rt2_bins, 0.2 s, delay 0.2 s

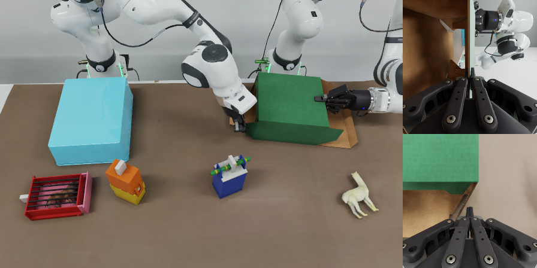R 429 158 54, 5 36 -93, 99 -14 -1, 1. L 356 418 123, -11 -99 -8, -1 -8 100, 5. Camera 1052 -30 889, -59 4 -81, 4 100 2

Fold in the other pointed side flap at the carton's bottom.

0 121 138 128 128 128 128 254 128 128 128 128 128 128 254
